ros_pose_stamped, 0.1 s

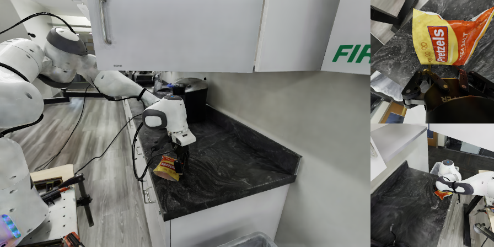R 549 5 212, 11 -10 -99, 74 67 2, 69. Camera 181 -557 707, 51 78 -36, 84 -54 2
pose: {position: {x: 0.5489, y: 0.0047, z: 0.2118}, orientation: {x: 0.404, y: 0.912, z: -0.021, w: 0.071}}
gripper: {position: 0.0693}

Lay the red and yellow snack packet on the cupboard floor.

pose: {position: {x: 0.5240, y: 0.0096, z: 0.2157}, orientation: {x: 0.425, y: 0.904, z: -0.025, w: 0.045}}
gripper: {position: 0.0697}
